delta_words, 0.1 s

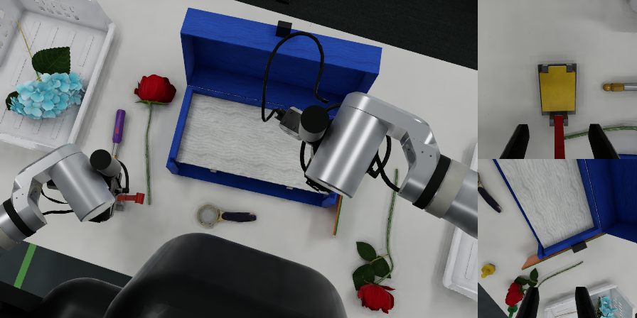R 168 794 154, 9 99 11, 55 -14 82, 38. L -287 988 116, -9 100 1, 17 0 99, 62. Camera 1071, 0 98 19, 100 0 0

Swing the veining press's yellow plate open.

R right 0 tipaway 0 close 1 L left 4 down 3 away 1 tipleft 1 close 1
